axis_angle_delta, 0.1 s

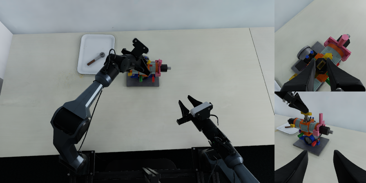R 231 -182 206, 87 42 -25, 43 -90 -1, 42. L 425 -11 218, 47 -51 -71, -73 -68 1, 23. Camera -5 42 993, 34 -2 -94, -3 -100 1

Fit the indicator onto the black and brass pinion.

right position: 0.0 0.0 0.0; rotation: -0.77 -0.18 0.61 0.1; gripper: 4.2
left position: 0.0 0.0 -0.5; rotation: 0.15 0.84 0.53 0.2; gripper: 0.0
